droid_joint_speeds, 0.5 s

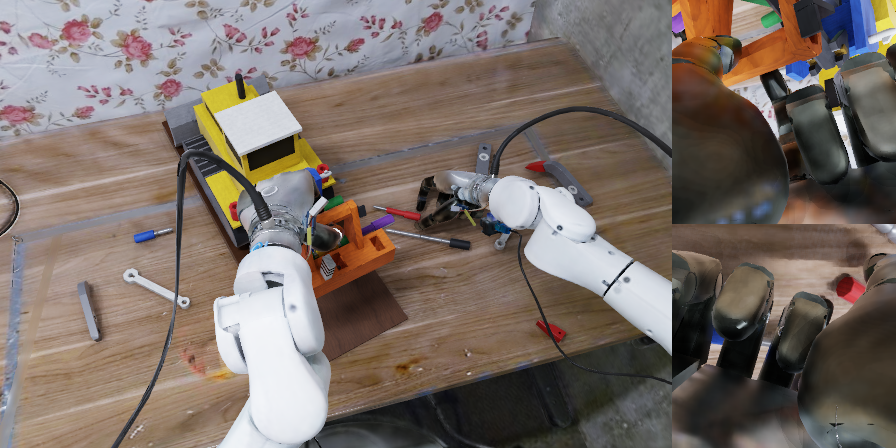R joints -42 -44 -29 -95 -20 -33 25, 607 -239 13, 22 65 -73, -87 47 16, 32, tips 50 -132 244, 52 -176 243, 48 -134 149, 70 -130 139, 78 -143 115. L joints 45 16 44 -135 91 48 -68, 488 -23 261, 24 -45 -86, 94 31 11, 18, tips -23 143 236, -24 169 236, -7 147 143, 14 148 139, 24 161 123. Camera 64 92 893, 54 -16 -83, -29 -96 0

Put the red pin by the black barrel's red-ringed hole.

[0.02, 0.03, -0.03, 0.05, -0.02, 0.02, -0.02, 0.78, 0.004, -0.011, -0.005, 0.002, 0.009, -0.003, 0.000, 0.000, 0.000, 0.000, 0.000, 0.000, 0.000, 0.000, 0.000, 0.00, 0.00, 0.00, 0.00, 0.00, 0.00, 0.00, 1.00, 0.000, 0.000, 0.000, 0.000, 0.000, 0.000, 0.000, 0.000, 0.000, 0.000, 0.000, 0.000, 0.000, 0.000, 0.000]
